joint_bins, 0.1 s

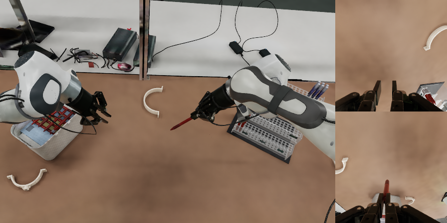R joints 5 1 17 -120 43 127 96, 510 -192 323, -1 58 -82, -99 11 8, 8. L joints -7 10 -25 -117 -35 138 -71, 522 135 275, 4 -53 -85, 90 -34 26, 22. Camera -10 -6 1097, 57 -9 -82, -3 -100 9

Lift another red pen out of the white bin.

127 127 127 130 120 125 136 0 129 127 129 128 132 126 135 64
